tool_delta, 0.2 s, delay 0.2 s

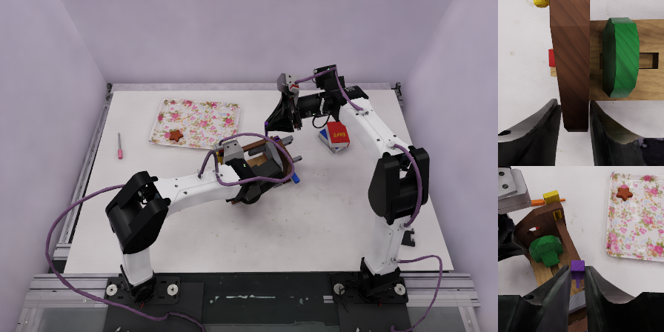R 59 715 581, -96 29 -2, -2 2 100, 11. L -43 858 462, -30 70 65, 91 2 41, 31. Camera 952, 0 85 53, 100 0 0

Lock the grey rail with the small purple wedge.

R500500500500500500489 L498505510498499498499
